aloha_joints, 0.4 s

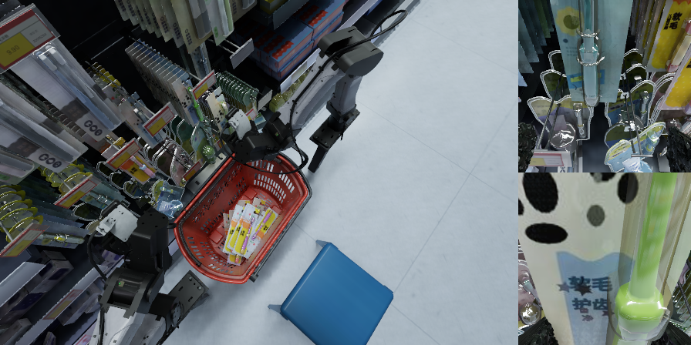R joints 75 101 49 1 62 49, 239 -90 521, 93 4 -37, 4 -100 -1, 52. L joints -61 42 30 -31 -52 -36, 218 284 605, 91 -1 -42, -1 -100 0, 83. Camera -117 162 1239, 24 -27 -93, -75 -66 0
[-1.058, 0.737, 0.529, -0.542, -0.909, -0.633, 0.89, 1.314, 1.763, 0.848, 0.014, 1.082, 0.859, 0.56]

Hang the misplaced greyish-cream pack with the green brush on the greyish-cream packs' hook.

[-1.058, 0.737, 0.529, -0.542, -0.909, -0.633, 0.90, 1.320, 1.816, 0.897, 0.080, 1.115, 0.685, 0.12]
